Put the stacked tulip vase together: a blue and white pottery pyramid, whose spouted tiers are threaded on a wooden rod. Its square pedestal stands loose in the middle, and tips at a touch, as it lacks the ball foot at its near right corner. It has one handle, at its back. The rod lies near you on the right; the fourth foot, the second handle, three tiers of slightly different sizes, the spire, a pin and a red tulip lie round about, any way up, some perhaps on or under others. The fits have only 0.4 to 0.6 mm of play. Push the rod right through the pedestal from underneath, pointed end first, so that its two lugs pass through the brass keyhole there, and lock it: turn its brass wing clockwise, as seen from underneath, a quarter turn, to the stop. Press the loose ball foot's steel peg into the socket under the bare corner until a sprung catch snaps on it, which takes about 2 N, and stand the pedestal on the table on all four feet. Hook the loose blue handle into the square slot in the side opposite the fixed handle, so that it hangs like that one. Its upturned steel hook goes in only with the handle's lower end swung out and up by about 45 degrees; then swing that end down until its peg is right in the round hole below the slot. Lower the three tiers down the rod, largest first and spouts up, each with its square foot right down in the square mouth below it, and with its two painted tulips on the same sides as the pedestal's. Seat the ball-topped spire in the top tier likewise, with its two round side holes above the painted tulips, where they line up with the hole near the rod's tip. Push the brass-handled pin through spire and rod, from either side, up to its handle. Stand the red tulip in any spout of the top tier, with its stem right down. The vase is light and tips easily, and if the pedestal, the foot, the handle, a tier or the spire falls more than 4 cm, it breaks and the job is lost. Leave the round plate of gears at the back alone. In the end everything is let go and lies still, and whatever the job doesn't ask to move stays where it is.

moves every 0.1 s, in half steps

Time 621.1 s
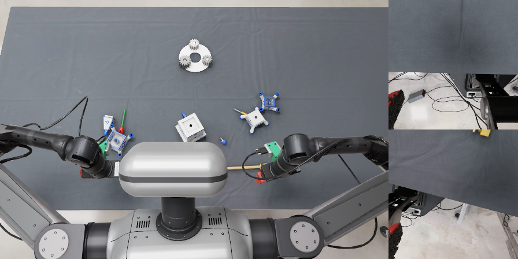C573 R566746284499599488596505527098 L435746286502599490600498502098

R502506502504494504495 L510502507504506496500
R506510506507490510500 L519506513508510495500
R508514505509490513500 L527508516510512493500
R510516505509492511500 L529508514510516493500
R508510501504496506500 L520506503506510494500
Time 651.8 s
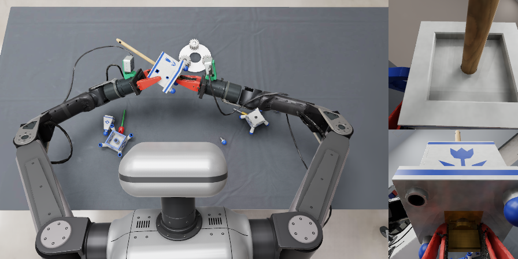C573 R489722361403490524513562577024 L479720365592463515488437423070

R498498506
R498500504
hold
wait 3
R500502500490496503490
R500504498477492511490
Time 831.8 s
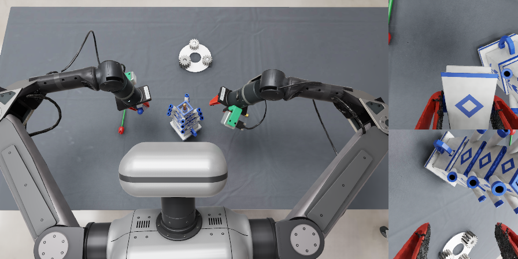C573 R522733342446584508419446523053 L461739343520598503594480526034

R518508507492512505500 L524484504488496497490
R518510507492512505495 L524484502488496497490
R518512507492514507495 L526484502486494497490
R520514507490516507500 L528482502486494497490
R522514507490514507500 L528480502486494497490
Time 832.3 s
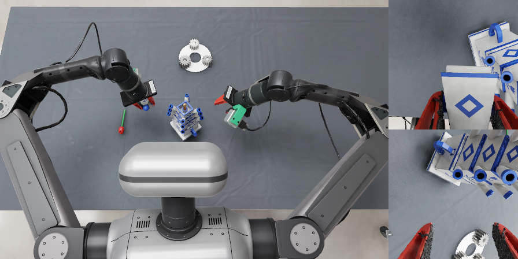C573 R526735343442581507426443536049 L467734343522597492593481533034

R516510507492510505500 L522486501490496497490
R516510507492512505500 L522486503490496497490
R518512507492514507500 L524486500486496497490
R522514507489516509500 L528482502486494497490
R524516508487516509500 L530482500486494497490
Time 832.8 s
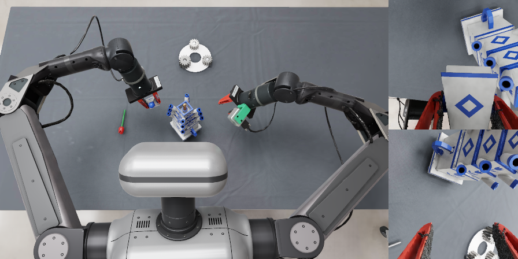C573 R529738344437577507434441547049 L472730343525595482591483538034

R524516508488516507500 L530482500484494497490
R524516508488516507500 L530482500484494497490
R522516507487516509500 L530482502484494495490
R520516507490514507500 L526486502488496497490
R522518507490516507500 L524488502488496497490
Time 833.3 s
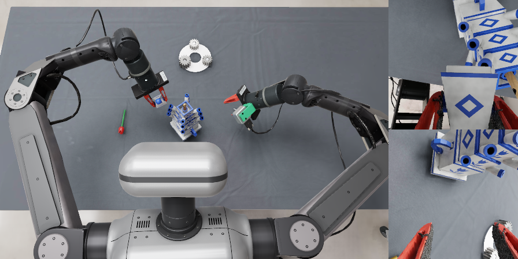C573 R533741344432573508445442561049 L477726342529591471589486544034

R524518508487516509500 L528484498484494497490
R528520508485518509500 L530484500482492497490
R522514507490514505500 L524488502488496497490
R520516505490514507495 L524492500488496497490
R522518507487518511495 L528490498484494497490
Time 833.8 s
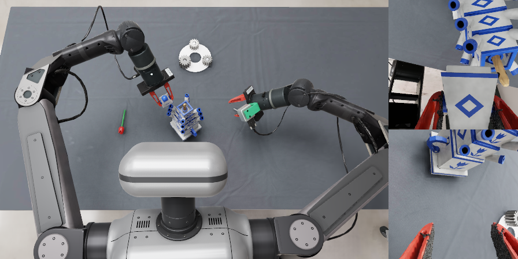C573 R537744345427568509458445573046 L483723342533586462586489550034

R530524508485520511500 L532490496482492497490
R522516505492512505500 L522496497490496497490
R520516505492512505500 L520498497490496499490
R520518507488516507500 L522494499486494497490
R526524508485518509500 L526492498484494497490
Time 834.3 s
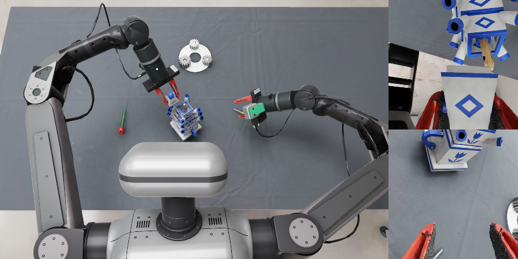C573 R541748346423563512472451582044 L488719342537581455584493554034

R520518505492512505500 L520498497488496499490
R520520505492512505500 L518500497490496499490
R522520505487516509500 L520500497488496497490
R526526506485518509500 L522498499486496497490
R522522505490512505500 L518502499490496497490
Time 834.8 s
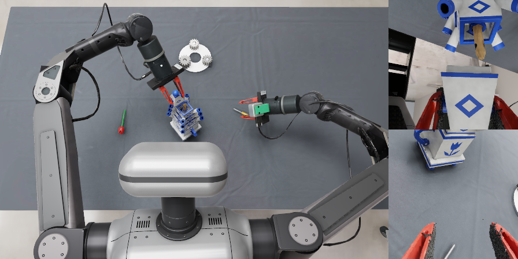C573 R546752347420558515486458589044 L491718341539576449582496557034

R520522505492512505500 L518502497492496497490
R520522507490514507500 L516502497490496499490
R524528506487516509500 L518502499490496499490
R522524505490514507500 L516502497492496497490
R520526503490514505494 L514504497492498497490
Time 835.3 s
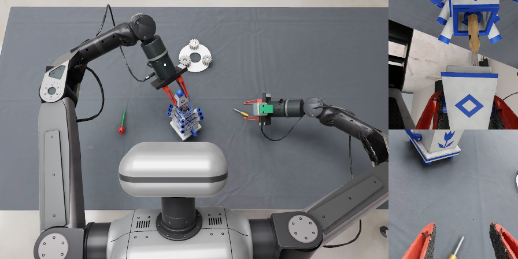C573 R549757348418554519499465594043 L494717341541573445581498559034

R520526505490514507494 L510506499494498500490
R522528503488514507500 L512508499494498500490
R522530505488514507500 L510508499494498500490
R520530505490514507500 L508508499494498500490
R518532505490514507500 L508508499
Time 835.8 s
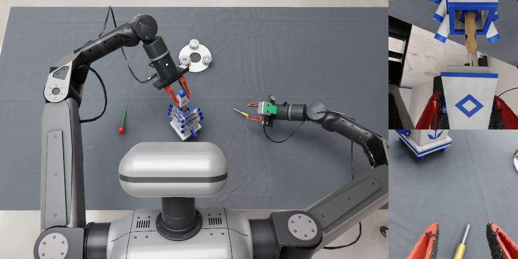C573 R554763349417550524513474596039 L496718341542571443580500560034

R516532503488514507500 L508510501
R514532503488514507500 L508510501498498498490
R508522503494508506500 L506508498
R506522502494506506500 L504508500
R508524505492508505500 L504508500
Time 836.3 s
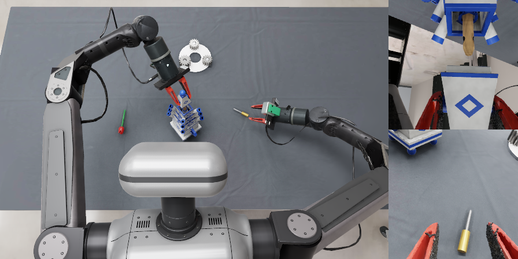C573 R557768350416547529523483596039 L496719341543570443580500560034

R508528503492508505500 L506508500
R506526502492508505500 L506508500498498500490
R504524502492508505500 L504508500
R502522502494506506500 L504508500
R500516502496504504500 L506506500
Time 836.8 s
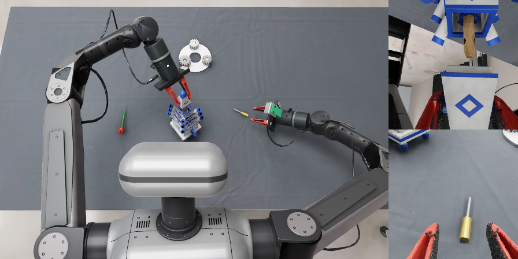C573 R560773350417545532531490595039 L496720341543570443580500560034

R500514502496504502500 L506506500
R500514502496504504500 L504506500
R500516502 L504506500
R498516500496502504500 L504504500
R498512502 L504502500498498500490
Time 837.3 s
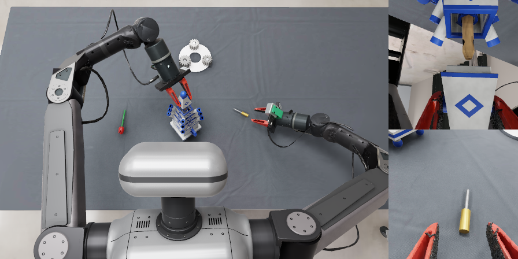C573 R561776351417544534534493594039 L497720340543569443580500560034

R498512500496502502500
R498510502498502502500
R496508502498502504500 L500502500
R496510502
R496510500498502502500
